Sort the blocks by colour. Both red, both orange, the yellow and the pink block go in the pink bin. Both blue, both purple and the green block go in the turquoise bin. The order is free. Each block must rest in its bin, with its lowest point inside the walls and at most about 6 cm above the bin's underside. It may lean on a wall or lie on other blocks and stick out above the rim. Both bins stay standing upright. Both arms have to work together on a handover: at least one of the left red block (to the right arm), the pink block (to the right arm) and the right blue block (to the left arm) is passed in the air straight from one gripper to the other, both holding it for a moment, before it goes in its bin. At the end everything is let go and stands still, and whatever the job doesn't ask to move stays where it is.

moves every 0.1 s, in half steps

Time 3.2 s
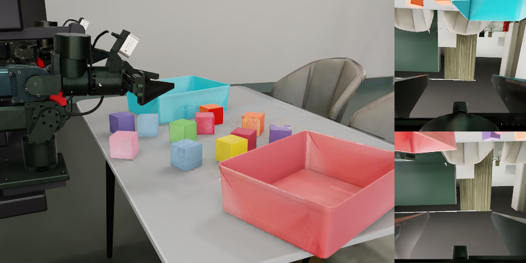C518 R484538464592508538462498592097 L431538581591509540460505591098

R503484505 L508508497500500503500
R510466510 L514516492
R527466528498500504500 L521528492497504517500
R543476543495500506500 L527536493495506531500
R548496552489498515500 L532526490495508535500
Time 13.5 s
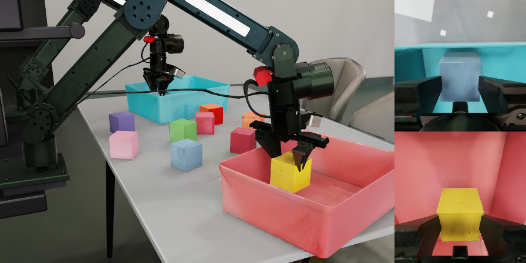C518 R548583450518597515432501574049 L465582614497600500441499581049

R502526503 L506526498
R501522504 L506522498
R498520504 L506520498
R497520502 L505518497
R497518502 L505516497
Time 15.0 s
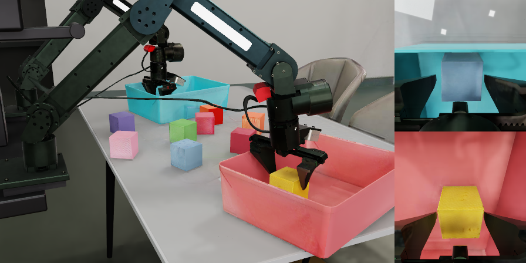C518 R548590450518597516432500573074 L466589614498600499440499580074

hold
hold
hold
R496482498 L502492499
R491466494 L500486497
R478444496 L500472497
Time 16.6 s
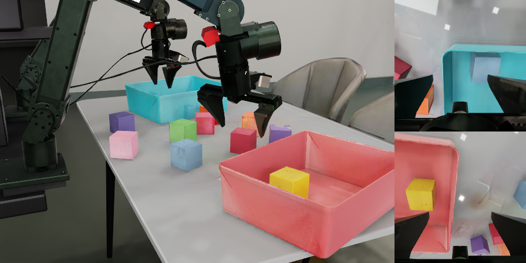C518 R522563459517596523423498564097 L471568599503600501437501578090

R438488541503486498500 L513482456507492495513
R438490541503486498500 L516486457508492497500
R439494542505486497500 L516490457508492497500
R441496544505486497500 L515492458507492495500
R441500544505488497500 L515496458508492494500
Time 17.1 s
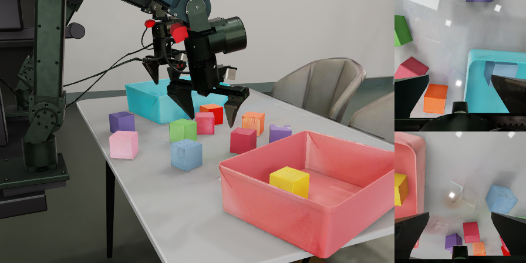C518 R508562468516595527416498555097 L474566588505600504434500575097

R441500544505488497500 L516496460508492494500
R441504544505488497500 L517500459508492494500
R442504546505488497500 L516500460508492494500
R443506545503490498500 L516502460508492494500
R444506546503490498500 L516502460508492494500
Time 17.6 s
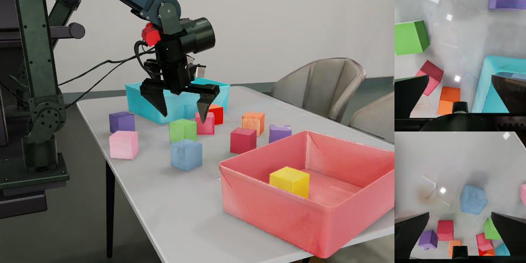C518 R491563480514594533410498544097 L478567575509599508431500572097

R443510545504490495500 L516506460508492494500
R445512543504490495500 L516508460508490494500
R449512543502490496500 L517510461508490494500
R451512544502490496500 L517514461509492496500
R449514543504492495500 L515516462509492496500
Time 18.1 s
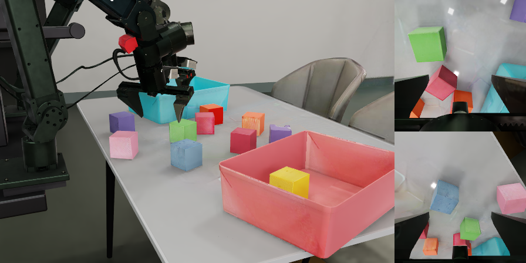C518 R478566490511593536406498535097 L481569564512599512428500569097

R448516544504492495500 L515516462509492496500
R451516544504492495500 L516516464508492494500
R452518546504492495500 L516518464508492494500
R454518547504492495500 L518520466508492494500
R453520548504492495500 L519522467508492494500
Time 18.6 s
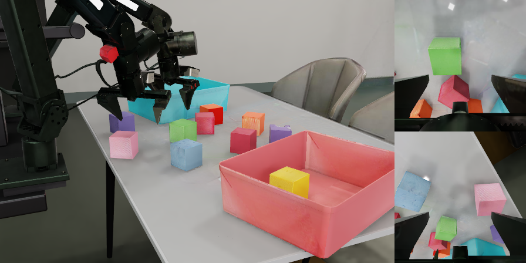C518 R462572502509591540403499524097 L484575552514598516425499566097

R456522548505492494500 L518520473507494495500
R459522543504494495500 L515516480505496497500
R477512530504498495500 L510510493505496497500
R484510526 L507506500506496498500
R486512525 L507504503506498498500
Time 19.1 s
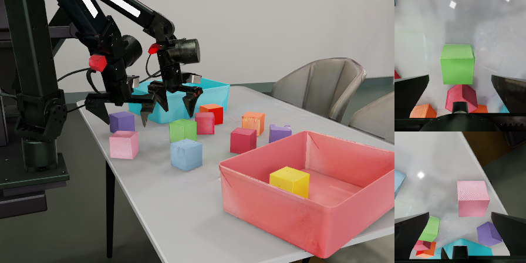C518 R453576510508590542402500519097 L486579547514597517424500564097

R484514523502500496500 L505506504
R489510520 L505504504
R493508517 L505502504
R500502510 L503500505
R501504509 L503500508
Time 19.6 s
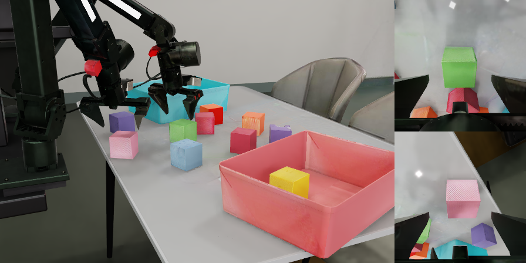C518 R449579513507590543402500517097 L487580546514597517424500565097

R502506510 L504500509
R501508512 L503500508
R501506512 L501502509
R501506512 L503502508
R504502509 L503502508
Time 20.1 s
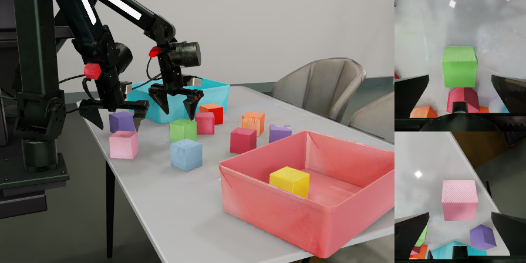C518 R448581515507590543402499518097 L487581546515597518424499564097

R506498505 L502500506
R508496504 L502498506
R508496504 L502498506
R508496504 L501498504
R506496505
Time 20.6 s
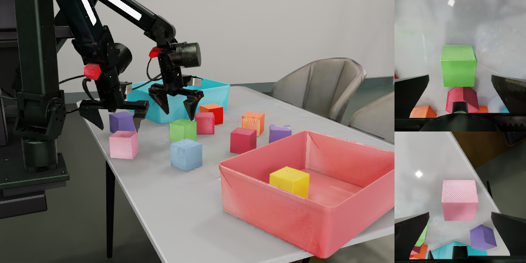C518 R448581515508590543402500518097 L487581547515597519423499564097

R505496504
R504498502
hold
hold
R502518510 L505518504
R504538519 L509538509
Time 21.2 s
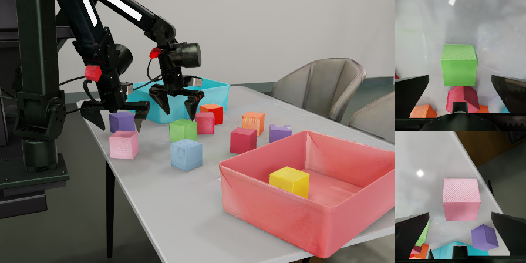C518 R449583516509590543402501519097 L488582548515597520423499564097

R504546524 L507550510
R506540525 L504548509
R504526519503500500479 L505534504500502500480
R502518513502500499479 L504522502500502500480
R500508507500500500460 L500512500498502501460
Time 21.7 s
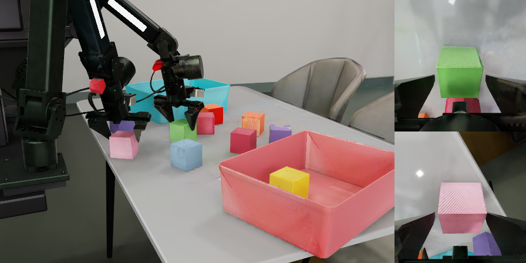C518 R450591521509590543402501518072 L489590549516597520423499564072

R501504502500500500460 L498508501498500501460
R500502497500500500460 L497506500500500503460
R498502497498500501460 L498506497500502503460
R498502497498500501460 L496506498500502503460
R499504496498500501460 L496504498498502501460
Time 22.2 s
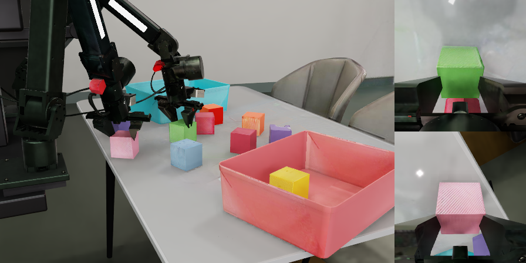C518 R450591521509590543402501518053 L489590550515597520423499563049

R506484491 L495496496
R511466485 L494488495
R529452475 L490466497
R540450470 L490446500
R548452467498502501490 L490430517
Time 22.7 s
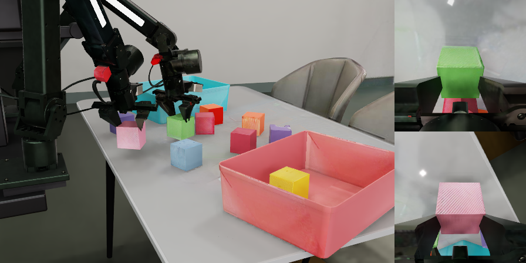C518 R457581517511590543402501521053 L488584550515597520423499564049

R549458466497504502490 L492426530
R552462466497504502490 L493434542500502500490
R552464466497506502490 L491446543500504500490
R553464468498506504490 L491456540498506501490
R554466469498508504490 L494458541498508501490
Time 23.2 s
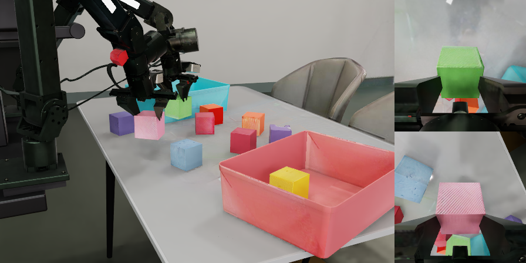C518 R471572509513590541404501529053 L486572560514597520424498565049

R556468468498508504490 L497462544499508498490
R556470468497506502490 L498462546499508498490
R556470468497506502490 L499466547499508498490
R557472470498506504490 L496468547499508498490
R559474469498508504490 L497470548499506498490
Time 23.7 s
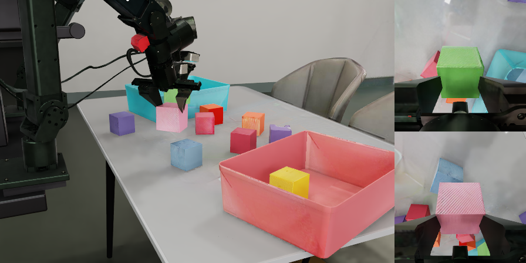C518 R484566502516591538407501536053 L485566570515597519427498568049

R559476469500508503490 L500470549499506498490
R559478469500508503490 L500472552499508498490
R559478469500508503490 L498474550499508498490
R558478471498506504490 L500476552498508497490
R558480471499506506490 L501478550498508497490
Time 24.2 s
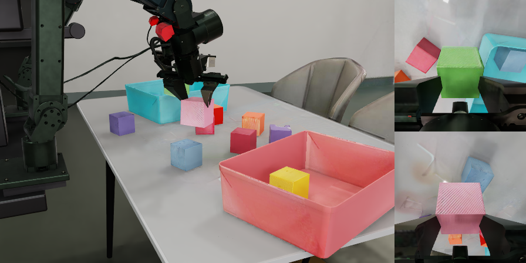C518 R502560494519592535411501546053 L484561584516597518430498571049

R560482470499508506490 L501480550498508497490
R560484468500508503490 L502484552499508498490
R560486470500508503490 L501490550499508498490
R563486471500508503490 L500494552499508498490
R563488471501508504490 L501496553499508498490
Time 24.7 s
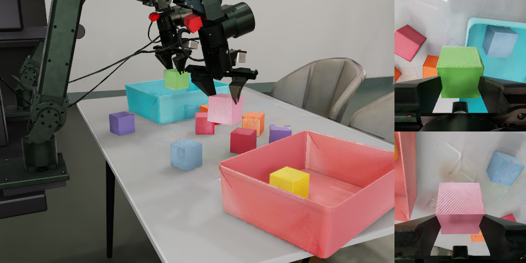C518 R517556487521593532415501553053 L483558596517597517432499573049

R561490469501508504490 L502498555499508498490
R560494470499508506490 L502502552497508500490
R561496472499508506490 L502504552498508497490
R561500472498508504490 L503508549498508497490
R563504468500508503490 L504510551498508497490
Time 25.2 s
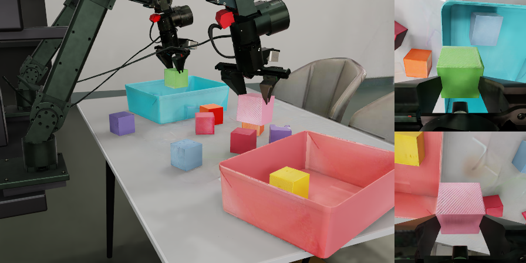C518 R533554480522593529420500560053 L482560610517597516435499576049

R562508466498510504490 L507516549498508497490
R562512466498510504490 L506522547499508496490
R561518469498510504490 L507530541499508496490
R561522469499510506490 L509532540499508496490
R557532470499510506490 L509538533499506496490
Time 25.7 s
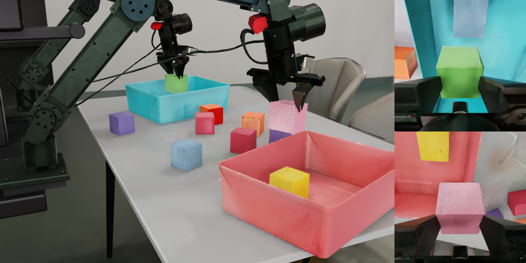C518 R552558471524594525426501567053 L482568622517597515439499579049

R554538469499510506490 L510540528499506496490
R548548474499510506490 L510540518499504496490
R542556476498510504490 L509542509
R532568483498508504490 L510534503
R527572486500506503490 L508526501
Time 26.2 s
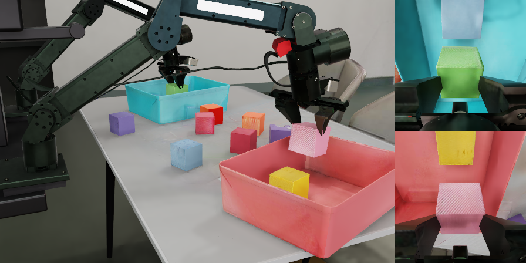C518 R562570466524595522431501572053 L482577625517597515440498580049

R519568492 L508516501
R511558495 L507510500
R504536499 L507504500
R501536502 L506518498
R500538500 L506530498
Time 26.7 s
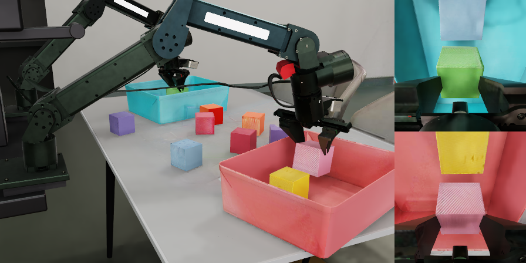C518 R564580465525594522432501573053 L482580626518597515440498580049

R498540501 L506534498
R498536501 L507526500
R497530500 L507518500
R497526500 L507516500
R497526500 L506516498
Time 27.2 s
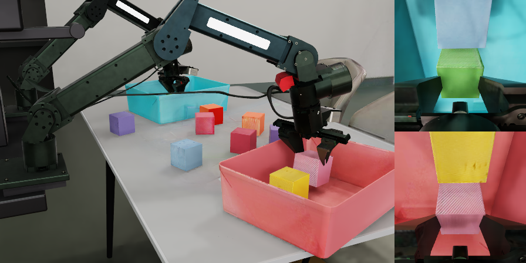C518 R564585465525594522432501573053 L482586626518597515440498580049

R497524500 L506514498
R497524500501500504522 L506514498498502497526
R497524500501500504522 L507514500498502497526
R496518498501500502519 L506510498498502497521
R497510500 L506504498
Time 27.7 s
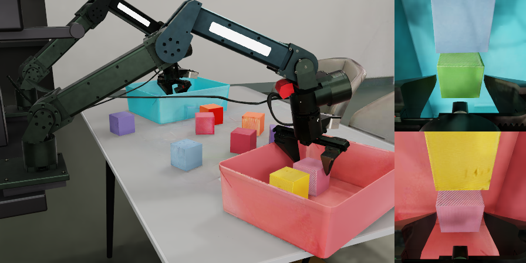C518 R564589465524595521432501573073 L482589626518597515440499580074

R497506500 L506500498
L506500498
L506500498
L506500498
L503500498
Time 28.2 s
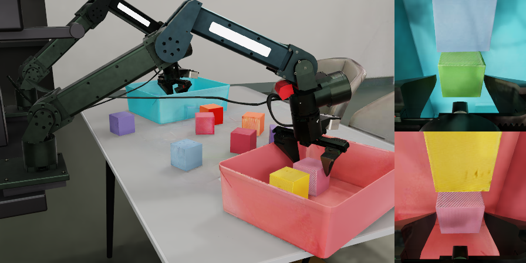C518 R564589465524595521432501573074 L483589626519597514440500580074

hold
hold
hold
hold
hold
R498480501 L500490500
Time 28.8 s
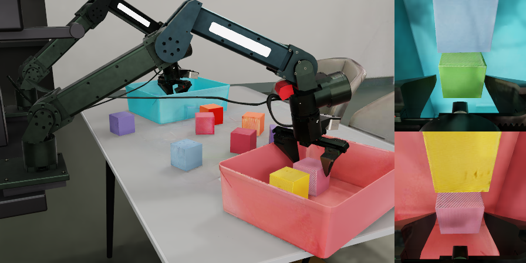C518 R564589465524595522432500573074 L483589625519597514441500580074

R497460502 L500482500
R493424517500498500500 L500456500
R489398532 L503434500
R476412546498492501500 L503416500
R466436556497488502500 L500412500
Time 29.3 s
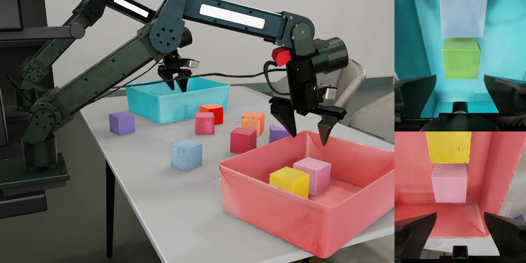C518 R561572471523594523430500571074 L483577626520597514441500580074

R461462556495488503523 L498424497
R464470557495490503523 L497436495
R465480561494490502513 L495458493
R462488564494490502500 L497470495
R463494565496488501500 L499484496
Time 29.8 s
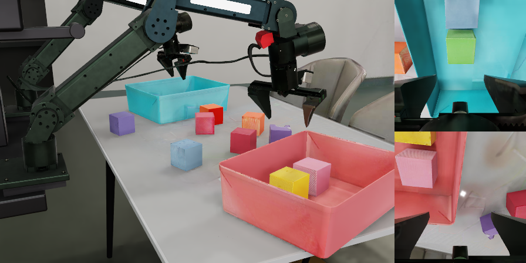C518 R552567486519596523423500563096 L483566626519597514441500581074

R464500564496488501500 L500492497
R465506561496490501500 L500496497
R468508562497490500500 L500496497
R469510563497490500500 L500496497
R469514563497490500500
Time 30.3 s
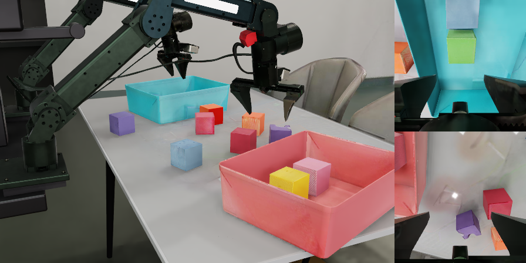C518 R543568502515596523417499555096 L483565626519597514441500581074

R468520562494490499500
R468526562496490501500
R469532561496490501500
R473532556496490501500
R486522536497494500500
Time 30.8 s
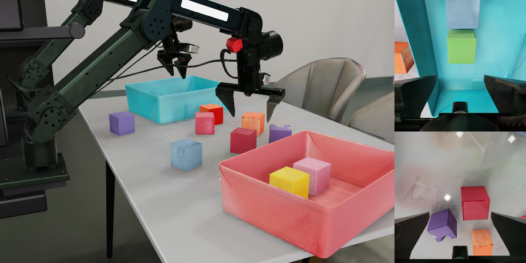C518 R534574516510597522412499547096 L483565625519597514441500581074

R492518530498496497500
R493516529
R494518526498498497500
R490520524
R494516516
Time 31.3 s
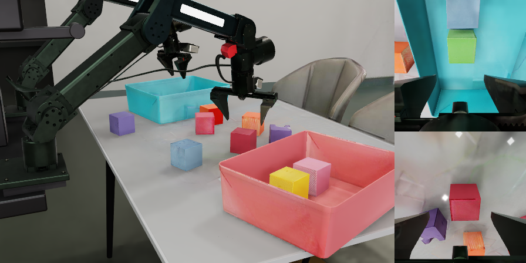C518 R532578522510597521411499545096 L483565625519597514441500581074

R501510512
R502512510
R501516509
R500516510
R500516510
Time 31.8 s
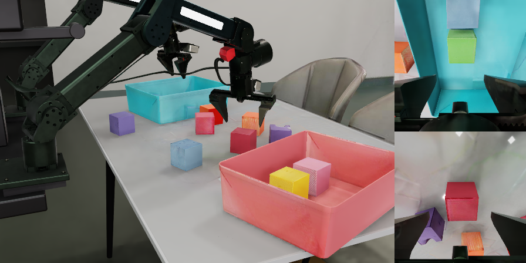C518 R531580524511597522411500545096 L483565625519597514441500581074

R500514507
R501510504
R503506500
R503504500
R503504500
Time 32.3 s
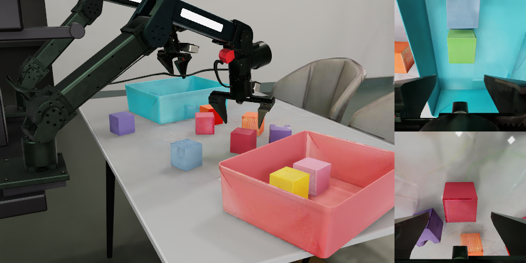C518 R531582525511597522411500545096 L483565625519597514441500581074

R504504499
hold
hold
hold
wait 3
R502518506
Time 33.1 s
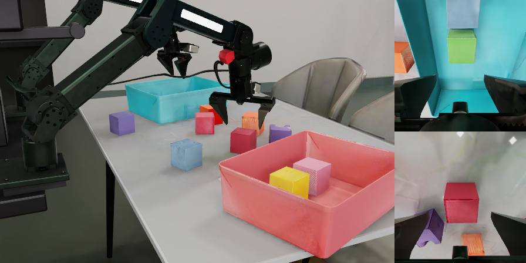C518 R531582525511597521411501545096 L483565625519597514441500581074

R505538511500498500500
R504548512
R504544509
R504526509502500499480
R505516507502500499480
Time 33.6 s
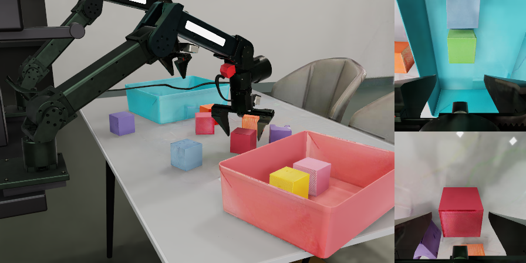C518 R532591527511597521411501545083 L483565625519597514441500581074

R502506503500500500460
R501504502500500500460
R497500500500500500460
R497500500501500502460
R499500498500500503460
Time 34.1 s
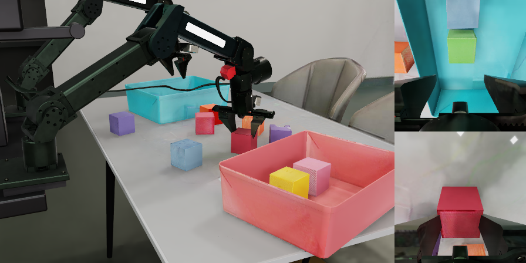C518 R533592527512597521411501545049 L483565625519597514441500581074

R497500500500500503460
R494482492 L501500494
R494462485 L501500492
R494442470 L503502481500502497500
R496434459 L505504472502502496500
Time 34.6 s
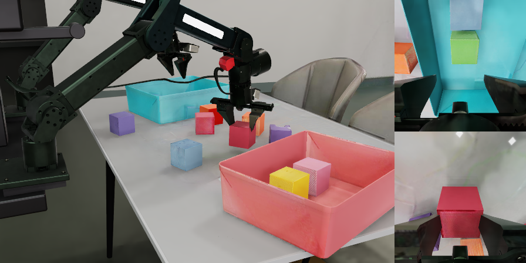C518 R531585524511597521411500545049 L483565623520597514441501581074

R497448458 L507504475502502496500
R499454454500502500490 L512502465505508489500
R496456449500504500490 L512504455506514484500
R496452442500506500490 L518502449508516477500
R498452438502506499490 L524502447509518474500
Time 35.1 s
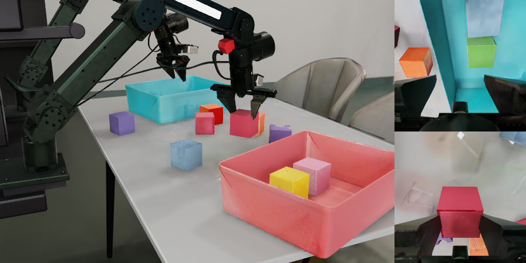C518 R531573512512597520413501549049 L485566612531594516448503585074

R501458431500508500490 L524502444509520474500
R501460431500506500490 L524502447510520476500
R499464432501506502490 L524502447510520476512
R498466431501506502490 L525504446509520474512
R499470430500506500490 L525504446507520475507
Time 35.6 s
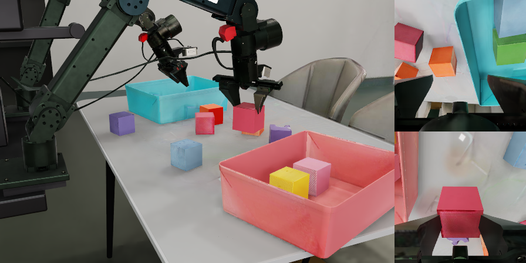C518 R531565495514597519417500556049 L489567599549586515462505592085

R499472430500506500490 L525504446509520474500
R501476428501506502490 L525504446509520474500
R500478427501506502490 L525504446509520474500
R499482425500506500490 L527506447509518474500
R497484426502506499490 L527506447509518474500
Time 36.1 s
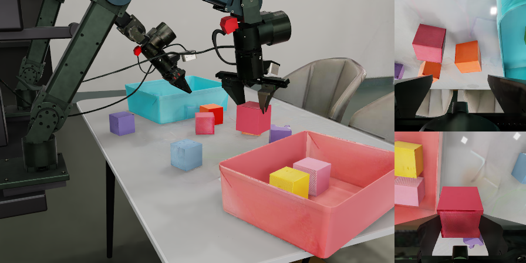C518 R532560478515597518421500562049 L493570586565575512477505597085

R500486427502506499490 L527510447509520474500
R503488427502506499490 L528512449509520474500
R503492427502504499490 L527518452510520476500
R503496427503504500490 L527522454508518477500
R503504427503506500490 L526524464506514481500
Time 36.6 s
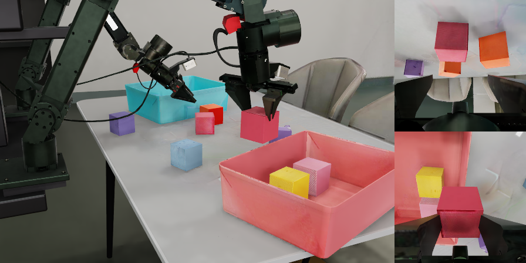C518 R533559461516597518425500567049 L498574575577563506490502599085

R500508427500506500490 L525524473504508488500
R501516431502504499490 L520524483503504493500
R505522433502504499490 L515522490
R504534439502504499490 L513512498
R505542448502504499490 L508508501
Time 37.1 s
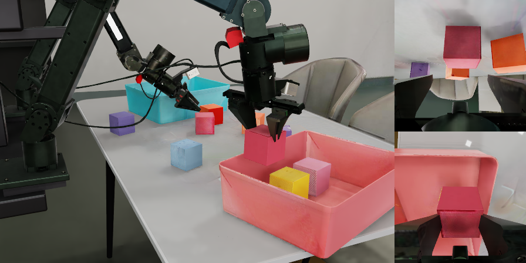C518 R533565443517597516431500572049 L502579570580560503495502600085

R503530469 L504504502
R505528482503500498490
R505530489
R502534489502500499490
R502528489
